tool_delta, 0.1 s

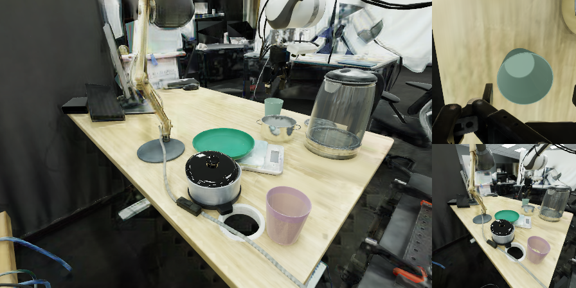R 233 221 828, 0 100 0, -74 0 -67, 88. Camera 340, -1 48 88, 100 1 0

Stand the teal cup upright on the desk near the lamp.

R498497537500500500500
